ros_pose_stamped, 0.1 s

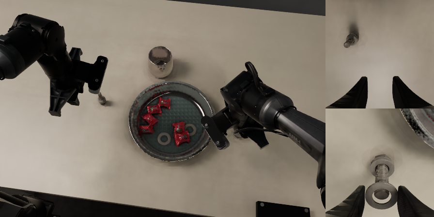R 276 -183 79, 15 -25 -96, 83 56 -2, 35. L 274 228 132, -1 0 -100, -100 4 1, 27. Camera -13 -19 741, 42 6 -91, 13 -99 0
right_pose: {position: {x: 0.2764, y: -0.1827, z: 0.0787}, orientation: {x: 0.461, y: 0.876, z: -0.075, w: 0.124}}
right_gripper: {position: 0.0354}
left_pose: {position: {x: 0.2741, y: 0.2278, z: 0.1320}, orientation: {x: 0.694, y: -0.720, z: -0.003, w: 0.004}}
left_gripper: {position: 0.0274}

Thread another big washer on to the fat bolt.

right_pose: {position: {x: 0.2792, y: -0.1858, z: 0.0749}, orientation: {x: 0.459, y: 0.876, z: -0.073, w: 0.127}}
right_gripper: {position: 0.0286}
left_pose: {position: {x: 0.2743, y: 0.2279, z: 0.1319}, orientation: {x: 0.694, y: -0.720, z: -0.003, w: 0.003}}
left_gripper: {position: 0.0268}
